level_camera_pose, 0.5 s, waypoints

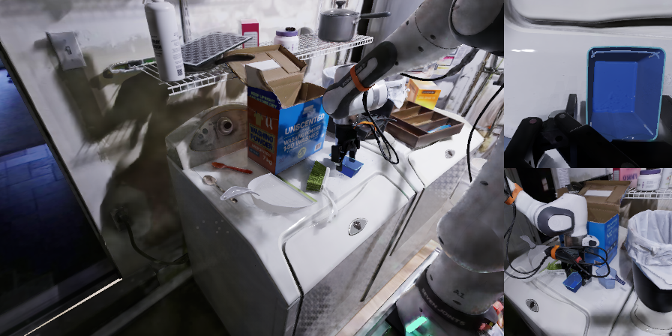R 346 543 764, 16 97 -17, -75 1 -66, 82. Camera 567, 0 59 81, 100 -1 0
R587636441516597483425501434082

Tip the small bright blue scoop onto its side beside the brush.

R587635441515597484425501434082
